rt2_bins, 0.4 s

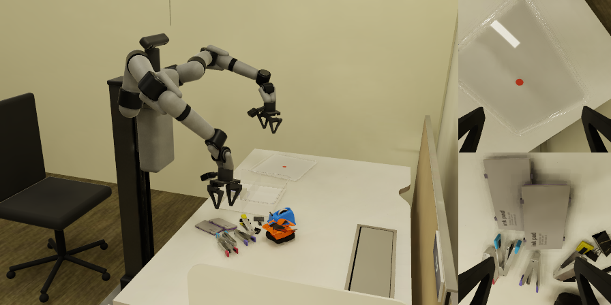R 380 -221 92, 4 -23 -97, 36 91 -20, 74. L 362 413 196, 0 0 -100, -71 70 0, 89. Camera 943 -1638 850, -34 88 -34, 93 36 0

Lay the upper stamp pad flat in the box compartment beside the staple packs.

0 128 128 121 128 128 128 43 128 128 128 128 128 128 2
